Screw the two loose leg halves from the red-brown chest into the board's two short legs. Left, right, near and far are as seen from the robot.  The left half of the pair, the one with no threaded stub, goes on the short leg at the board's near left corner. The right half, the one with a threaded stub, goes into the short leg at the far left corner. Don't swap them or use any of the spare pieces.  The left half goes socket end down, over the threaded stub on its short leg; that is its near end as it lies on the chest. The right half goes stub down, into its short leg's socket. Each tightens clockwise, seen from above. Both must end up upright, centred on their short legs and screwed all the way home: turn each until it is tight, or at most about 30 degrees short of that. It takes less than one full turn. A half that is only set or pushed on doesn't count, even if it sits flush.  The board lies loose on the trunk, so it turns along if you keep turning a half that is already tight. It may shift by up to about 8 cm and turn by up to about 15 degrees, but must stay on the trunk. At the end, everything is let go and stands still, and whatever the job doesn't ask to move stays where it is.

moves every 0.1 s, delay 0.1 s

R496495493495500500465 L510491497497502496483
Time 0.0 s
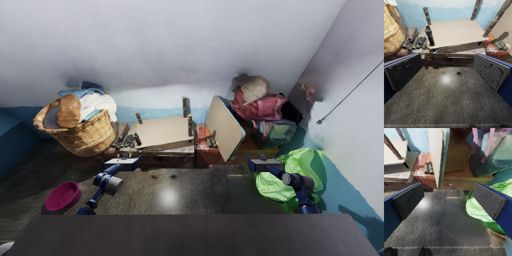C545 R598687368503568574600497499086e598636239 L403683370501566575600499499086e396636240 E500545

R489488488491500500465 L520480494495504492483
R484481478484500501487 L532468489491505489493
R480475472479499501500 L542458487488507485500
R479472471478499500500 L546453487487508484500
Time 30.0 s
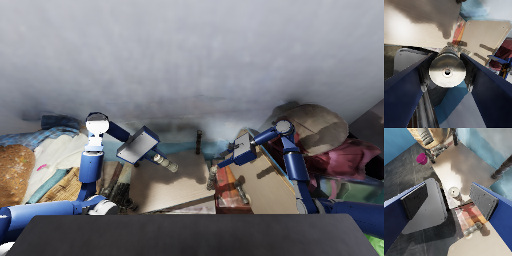C545 R541651337439580498540532586073e601625279 L461642333552585501573455551037e416624281 E500545

R546509497488522478500 L474517489485474509490
R546509497489522479500 L475516489486473509490
R546508497491523479500 L474516489487472509490
R546508497493525478500 L474517489488472508490
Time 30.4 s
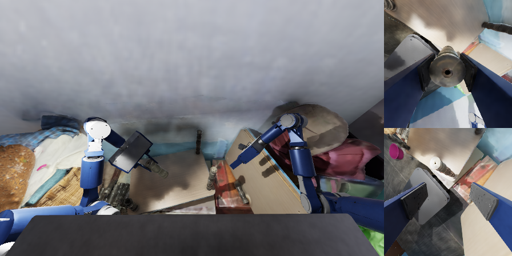C545 R561655336468595498576526560073e604622282 L450648328539592501548479585037e419627277 E500545

R540507496495522481500 L474517490489472508490
R535506497497519484500 L474516490490472509490
R527505498499514487500 L474517489491471509490
R522504498499511490500 L474517488491470509490
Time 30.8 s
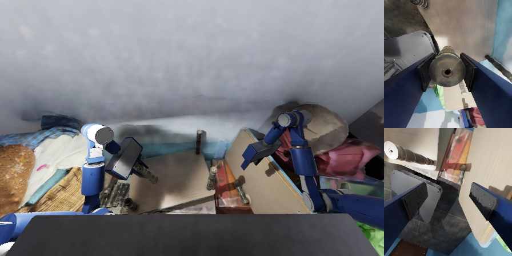C545 R576658334493600499594507534073e606621283 L438656323526597501508497600037e422629272 E500545

R514503499499508494500 L474517489493470509490
R507502499500504496500 L474516490494470509490
R503501499 L474517489495470509490
L474517489496470509490
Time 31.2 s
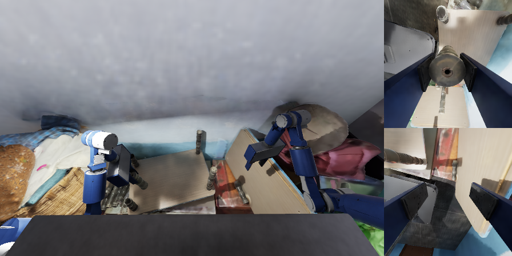C545 R580658334500600498596501527073e606621283 L427662319511599501462504592037e424631266 E500545

L477515489497473508490
L480512492498477507490
L486514494499484505490
L490515496500489504490e508503487
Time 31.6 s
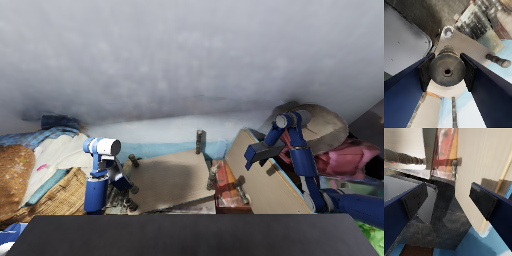C545 R580658334500600498596501527073e606621283 L418668315501600500432500574037e426633260 E500545

L494513497500494502490e507502490
L499509499
L500505500
hold
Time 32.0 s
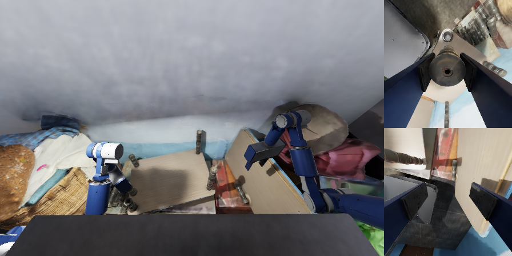C545 R580658334500600498596501527073e606621283 L417672315499600500428499570037e428634257 E500545

hold
hold
L497501496
L494502493
L489503488
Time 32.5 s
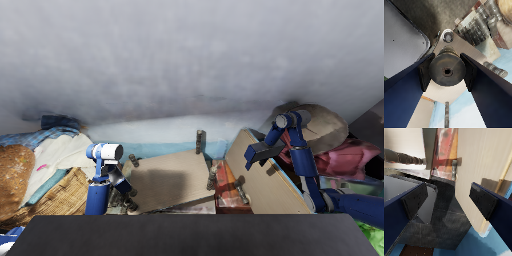C545 R580658334500600498596501527073e606621283 L416672313499600500428499570037e427634255 E500545

L485504484499500501490
L487505485
L489504488
L491505492499500500490
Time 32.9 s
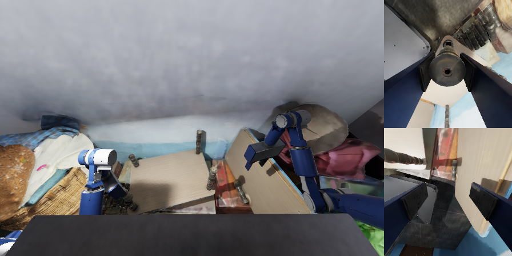C545 R580658334500600498596501527073e606621283 L411674307499600500428499570037e425636251 E500545

L495506495
L498505497
L499504499
hold
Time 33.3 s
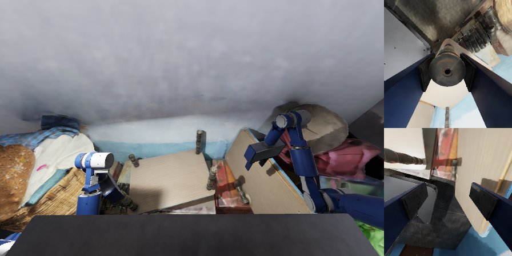C545 R580658334500600498596501527073e606621283 L409676306499600499428500569037e424636249 E500545

hold
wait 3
L500502500
L500504500
L500504500
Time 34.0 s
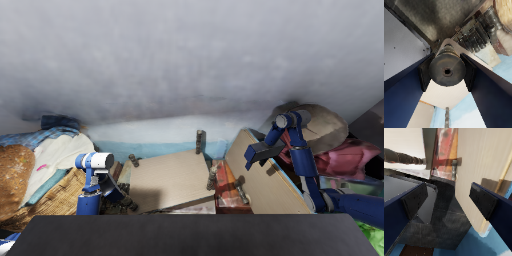C545 R580658334500600498596501527073e606621283 L409677306499600499428500570037e423636249 E500545

L500504500
L500504500
L500503500
hold
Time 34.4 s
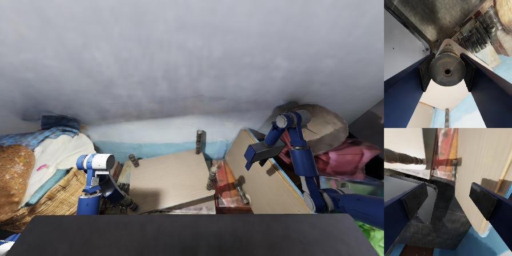C545 R580658334500600498596501527073e606621283 L409678306498600499428499570037e423636248 E500545

L501502500
L501504500
L500504499
L500504499
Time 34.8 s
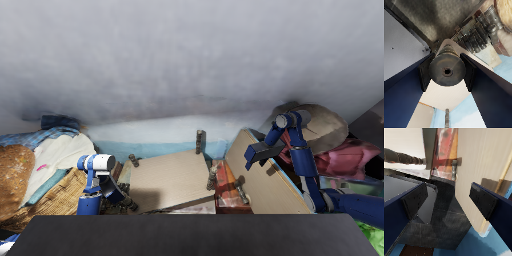C545 R580658334500600498596501527073e606621283 L409679306498600499428499570037e422637247 E500545

L500504500500514500490
L500504500499528500490
L499503499499531500490
L499502499499530499490
